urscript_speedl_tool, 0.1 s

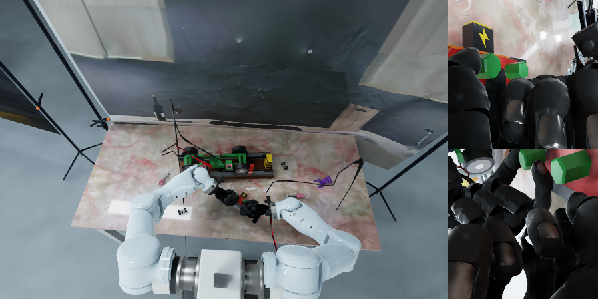R 94 1223 422, -46 79 41, 89 42 18, 0, tips -12 -137 199, 4 -142 175, -6 -127 125, 12 -123 117, 18 -112 91. L 61 1217 493, 57 73 38, 53 2 -85, 16, tips -2 133 207, 10 147 194, 4 121 123, 13 120 110, 29 119 94. Camera 1274, 0 84 54, 100 0 0

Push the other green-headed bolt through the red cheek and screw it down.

speedl(in_tool([-0.005, 0.000, 0.001, 0.00, 0.00, 0.00]), a=5) # right
rq_move(255) # right
set_thumb([0.000, 0.000, 0.000]) # right
set_index([0.000, 0.000, 0.000]) # right
set_middle([0.000, 0.000, 0.000]) # right
set_ring([0.000, 0.000, 0.000]) # right
set_little([0.000, 0.000, 0.000]) # right
speedl(in_tool([0.003, 0.002, 0.003, 0.00, 0.00, 0.00]), a=5) # left
rq_move(255) # left
set_thumb([0.000, 0.000, 0.000]) # left
set_index([0.000, 0.000, 0.000]) # left
set_middle([0.000, 0.000, 0.000]) # left
set_ring([0.000, 0.000, 0.000]) # left
set_little([0.000, 0.000, 0.000]) # left
